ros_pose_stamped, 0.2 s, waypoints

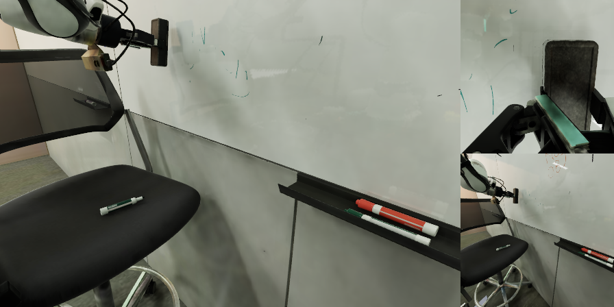R 731 280 305, 95 -20 -22, 20 98 -3, 47. Camera 172 -368 301, 76 53 -37, 57 -82 0
pose: {position: {x: 0.7315, y: 0.2795, z: 0.3054}, orientation: {x: 0.070, y: 0.778, z: -0.074, w: 0.619}}
gripper: {position: 0.0466}

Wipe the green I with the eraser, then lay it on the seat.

pose: {position: {x: 0.6788, y: 0.2807, z: 0.2985}, orientation: {x: 0.064, y: 0.833, z: -0.087, w: 0.543}}
gripper: {position: 0.0070}
